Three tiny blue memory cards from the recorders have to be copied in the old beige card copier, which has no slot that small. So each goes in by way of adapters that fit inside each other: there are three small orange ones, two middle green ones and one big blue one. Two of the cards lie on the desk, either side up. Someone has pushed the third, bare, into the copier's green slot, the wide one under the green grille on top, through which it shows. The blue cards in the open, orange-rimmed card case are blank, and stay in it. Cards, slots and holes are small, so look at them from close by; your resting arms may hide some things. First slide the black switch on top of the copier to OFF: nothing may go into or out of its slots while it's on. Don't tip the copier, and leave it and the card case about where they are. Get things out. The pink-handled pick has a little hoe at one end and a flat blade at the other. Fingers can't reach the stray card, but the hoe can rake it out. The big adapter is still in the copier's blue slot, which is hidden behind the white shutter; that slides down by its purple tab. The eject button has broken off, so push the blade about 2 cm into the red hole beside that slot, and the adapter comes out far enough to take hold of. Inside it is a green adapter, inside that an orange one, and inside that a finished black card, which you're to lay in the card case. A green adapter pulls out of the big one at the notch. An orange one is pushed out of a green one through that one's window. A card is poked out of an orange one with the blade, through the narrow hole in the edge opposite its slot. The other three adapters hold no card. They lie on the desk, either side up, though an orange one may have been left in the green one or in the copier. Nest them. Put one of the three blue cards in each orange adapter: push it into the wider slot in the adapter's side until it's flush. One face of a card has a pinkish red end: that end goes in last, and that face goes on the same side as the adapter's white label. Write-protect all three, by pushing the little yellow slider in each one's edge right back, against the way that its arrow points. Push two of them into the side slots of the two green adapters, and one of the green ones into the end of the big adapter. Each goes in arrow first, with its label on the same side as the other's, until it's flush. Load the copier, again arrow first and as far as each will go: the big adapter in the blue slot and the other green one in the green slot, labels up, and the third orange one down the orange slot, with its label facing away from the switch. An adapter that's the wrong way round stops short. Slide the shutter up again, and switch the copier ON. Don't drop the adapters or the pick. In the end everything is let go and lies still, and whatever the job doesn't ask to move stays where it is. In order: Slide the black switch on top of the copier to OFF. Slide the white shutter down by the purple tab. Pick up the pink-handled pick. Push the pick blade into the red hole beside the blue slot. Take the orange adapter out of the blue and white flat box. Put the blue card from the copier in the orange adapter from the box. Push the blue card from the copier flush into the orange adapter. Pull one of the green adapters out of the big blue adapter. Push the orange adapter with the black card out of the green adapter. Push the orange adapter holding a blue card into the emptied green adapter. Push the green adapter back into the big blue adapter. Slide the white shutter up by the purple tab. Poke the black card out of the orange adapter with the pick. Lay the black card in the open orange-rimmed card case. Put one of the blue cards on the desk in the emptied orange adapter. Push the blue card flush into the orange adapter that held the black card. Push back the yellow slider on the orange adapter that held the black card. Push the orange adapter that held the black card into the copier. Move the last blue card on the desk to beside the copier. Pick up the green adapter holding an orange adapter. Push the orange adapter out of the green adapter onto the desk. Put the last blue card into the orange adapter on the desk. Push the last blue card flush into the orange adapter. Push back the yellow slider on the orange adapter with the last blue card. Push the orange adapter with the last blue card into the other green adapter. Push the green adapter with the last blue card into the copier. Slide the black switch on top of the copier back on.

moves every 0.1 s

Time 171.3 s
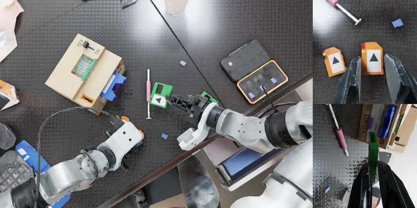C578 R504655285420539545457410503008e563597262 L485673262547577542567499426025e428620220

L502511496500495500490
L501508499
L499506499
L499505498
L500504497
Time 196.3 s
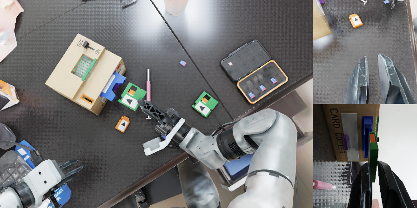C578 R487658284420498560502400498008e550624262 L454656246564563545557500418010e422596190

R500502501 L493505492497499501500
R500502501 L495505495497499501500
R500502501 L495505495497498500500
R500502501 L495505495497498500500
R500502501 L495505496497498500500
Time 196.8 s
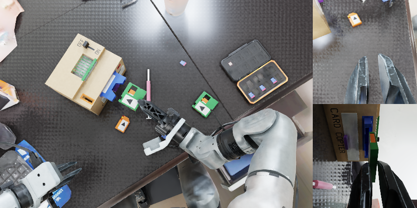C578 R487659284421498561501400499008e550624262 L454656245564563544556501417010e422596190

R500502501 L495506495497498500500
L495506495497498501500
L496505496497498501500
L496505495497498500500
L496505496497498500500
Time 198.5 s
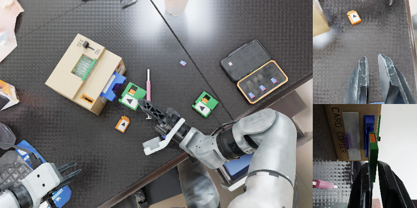C578 R487659284421499561501400499008e550624262 L453657245563564544557500418010e422596190

L497503498
L497503497
R497500501 L497503497
R495501502 L498503497
R494501504 L497503497
R494501505 L497503497
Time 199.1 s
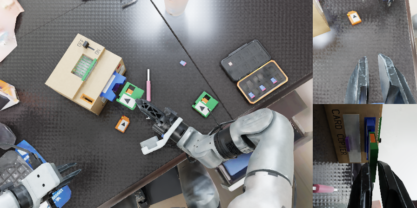C578 R485659285421499561501400499008e549624262 L454657245563564544557500418010e422596190

R496501503 L497503497
R498500502 L497503497
L497503497
L498503498
L499502499
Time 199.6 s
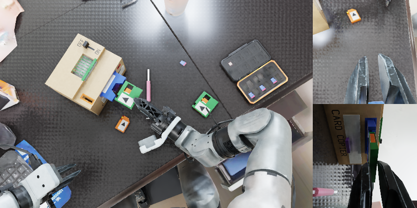C578 R484660285421499561501400499008e548624262 L453657244563564544557499418010e422596189

hold
hold
hold
R499500501
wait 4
R498500501
R497500502
R496500502
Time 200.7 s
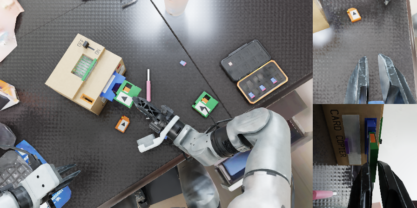C578 R483660286421499561501400499008e547625262 L453657244563564544558499418010e422596189

R496500503
R496500502
R496500503
R496500503
R496500503
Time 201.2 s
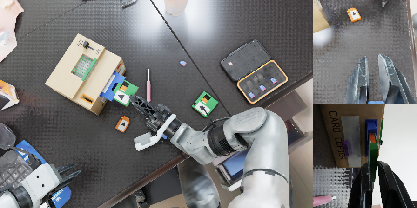C578 R481660287421499561501400499008e546625263 L453657244563564544558499419010e422596189

R495499503
R497499502
R497500502
R497500503
R495500503
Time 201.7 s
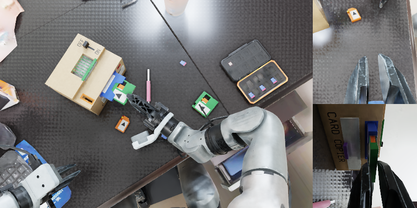C578 R480660288421499561501400499008e545625263 L453657244563564544558499419010e422596189

R495499503
R497499502
R497499503
R497500503
R495500503
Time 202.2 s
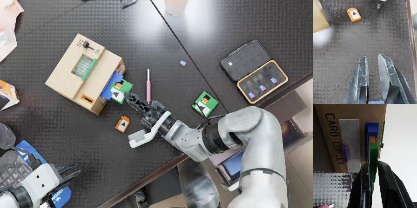C578 R478660289421499561501400499008e543625263 L453657244563564544558499419010e422596189

R495499503
R497499503
R497499503
R497499503
R496499503
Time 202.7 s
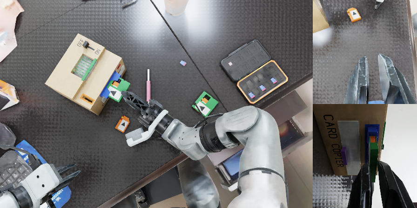C578 R477660289421499561501400499008e542625263 L453657244563564544558499419010e422596189

R495499504
R496499503
R497499503
R497499503
R495499504
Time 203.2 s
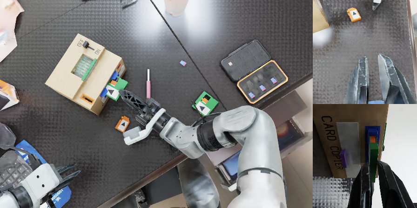C578 R475660290421499561501400499008e541625263 L453657244563564544558499419010e422596189

R494499504
R496499503
R497499503
R496499503
R495499504
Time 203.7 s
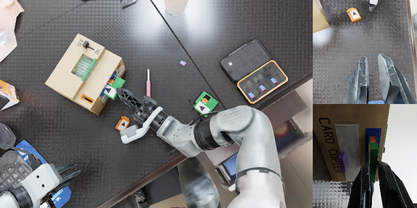C578 R473660291421499561501400499008e539626264 L453657244563564544558499419010e422596189

R495499504
R497499503
R497499503
R496499503
R495499504
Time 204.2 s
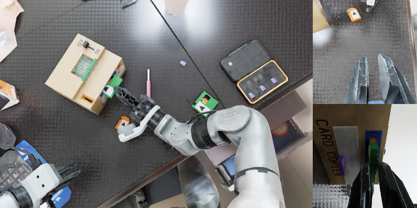C578 R472660292421499561501400499008e538626264 L453657244563564544558499419010e422596189

R495499504
R496499503
R496499503
R496499503
R495499504
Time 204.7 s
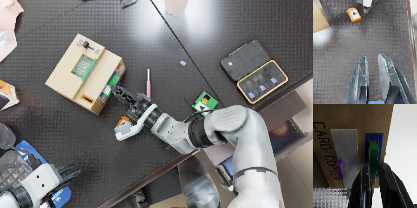C578 R470660293421499561501400499008e537626264 L453657244563564544558499419010e422596189

R496499503
R498499502
R499499501
R499499501
R499499501
R499499501
R499499502
hold
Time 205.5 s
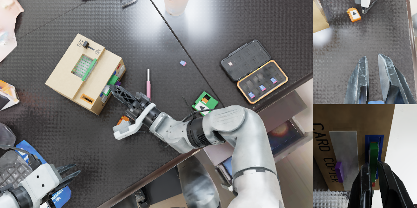C578 R469660293421499561501400499008e536626264 L453657244563564544558499419010e422596189

hold
hold
R500499501500500500514
R500499500500500500507
R501499500500500500505
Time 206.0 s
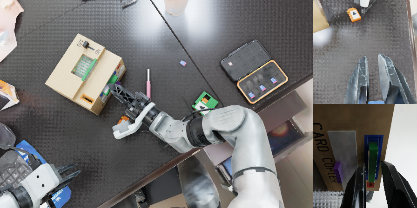C578 R469659294421499561501400499017e536626264 L453657244563564544558499419010e422596189

hold
hold
hold
hold
R504500498
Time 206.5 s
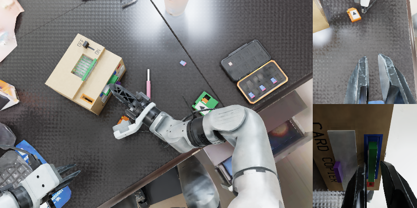C578 R469659294421499561501400499016e537626264 L453657244563564544558499419010e422596189

R508501495
R510501493
R510502491
R506501493500499500484
R503501495501499500484
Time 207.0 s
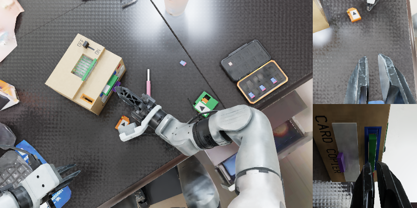C578 R473659292421500562501400500005e539625264 L453657244563564544558499419010e422596189

R500500497501499500495
R500501497
R500501497
R500501497
R500501497
R500501497
R500501497
R499500498
hold
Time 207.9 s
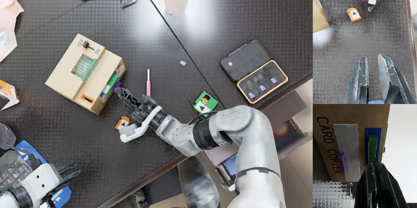C578 R473659292421499561501400499000e539625264 L453657244563564544558499419010e422596189

hold
R498500500
R496500501
R496500503
R496500503
R496499504
R495499504
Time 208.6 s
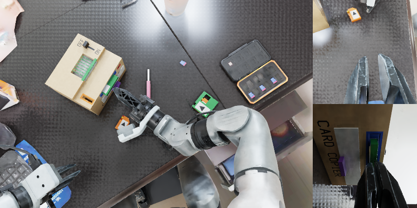C578 R472660292421499561500400499000e538626264 L453657244563564544558499419010e422596189

R495499505
R496499504
R496499505
R495499505
R495499505
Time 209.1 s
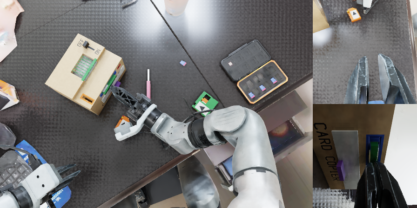C578 R470660293420499560500400498000e536626264 L453657244563564544558499419010e422596189

R496499505
R496499505
R495499505
R495499505
R496499505
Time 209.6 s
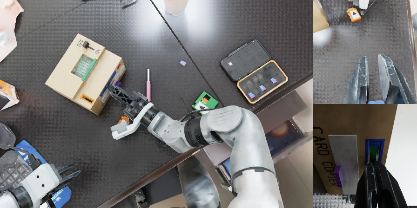C578 R468660293420499560500400498000e535626264 L453657244563564544558499419010e422596189

R497500506
R500500500500500500500
hold
hold
hold
